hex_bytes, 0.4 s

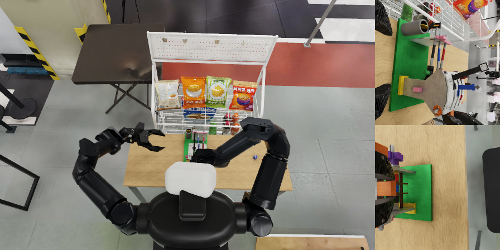R 69 1196 447, 1 96 29, -100 0 5, 28. L -122 1209 587, 88 47 5, 5 0 -100, 80. Camera 1347, 1 86 50, 100 -1 0

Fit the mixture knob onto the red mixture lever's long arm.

7CE7FB7778078067FE9A2800800800800800800251
